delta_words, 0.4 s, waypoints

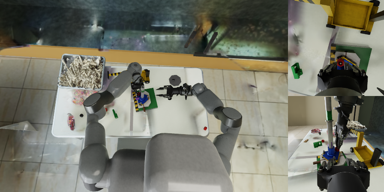R 117 1252 444, -90 43 7, 8 1 100, 44. L -23 1291 453, 5 99 -16, 96 0 30, 24. Camera 1388, 1 95 31, 100 -1 0

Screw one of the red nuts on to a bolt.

R right 0 tipaway 0 open 1 L right 0 tipaway 0 open 12
